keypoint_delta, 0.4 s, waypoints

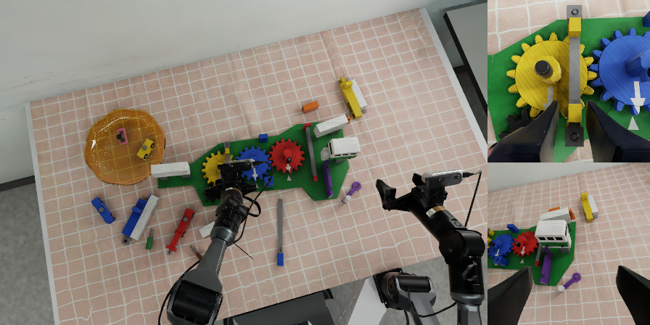R 374 920 196, -23 69 69, 97 14 18, 90. L -40 1138 244, -6 87 49, 99 0 11, 28. Camera 1180, 0 97 26, 100 0 0

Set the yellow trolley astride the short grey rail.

R500500500496499499504500501 L498430479504499503495498501
